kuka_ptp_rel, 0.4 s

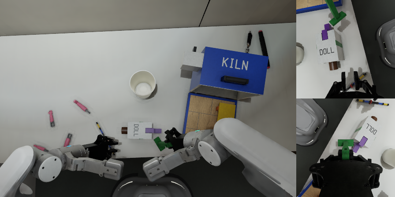R joints 92 31 -107 -81 22 9 56, 448 -50 136, -1 35 -94, 83 53 19, 14. L joints -43 45 53 -90 1 14 -60, 434 132 90, 15 -53 -83, -96 11 -24, 17. Camera 444 10 866, 19 1 -98, 1 -100 -1

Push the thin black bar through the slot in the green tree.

R: PTP_REL {A1 -9.37, A2 6.01, A3 7.68, A4 12.22, A5 10.19, A6 -32.77, A7 -4.25}
R: GRIP(0.0)
L: PTP_REL {A1 -11.97, A2 -3.69, A3 14.21, A4 -0.23, A5 14.96, A6 -5.53, A7 -8.88}
L: GRIP(16.6)
